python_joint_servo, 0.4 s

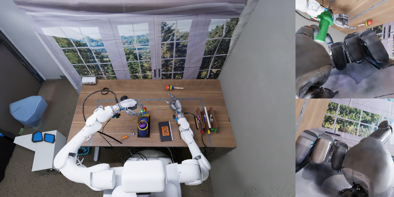R joints -52 -30 -19 -82 37 15 0, 642 -211 191, 47 87 15, -83 37 43, 95, tips -59 -116 225, -58 -230 224, -17 -149 123, 4 -150 118, 19 -160 112. L joints 33 67 17 -134 -19 7 -32, 426 8 395, -23 -58 -79, 93 -37 0, 15, tips -64 148 221, -66 174 223, -35 144 125, -13 145 122, 3 153 113. Camera -113 -18 1442, 53 -2 -85, -7 -100 -2
right.servo_j([-0.908, -0.532, -0.331, -1.426, 0.651, 0.260, 0.002])
right.gripper.move(0.095)
right.move_thumb(-0.059, -0.116, 0.225)
right.move_index(-0.058, -0.230, 0.224)
right.move_middle(-0.017, -0.149, 0.123)
right.move_ring(0.004, -0.150, 0.118)
right.move_little(0.019, -0.160, 0.112)
left.servo_j([0.582, 1.177, 0.302, -2.337, -0.328, 0.127, -0.553])
left.gripper.move(0.015)
left.move_thumb(-0.064, 0.148, 0.221)
left.move_index(-0.066, 0.174, 0.223)
left.move_middle(-0.035, 0.144, 0.125)
left.move_ring(-0.013, 0.145, 0.122)
left.move_little(0.003, 0.153, 0.113)

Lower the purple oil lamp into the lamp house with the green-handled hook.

left.servo_j([0.584, 1.175, 0.305, -2.340, -0.326, 0.128, -0.551])
left.gripper.move(0.000)
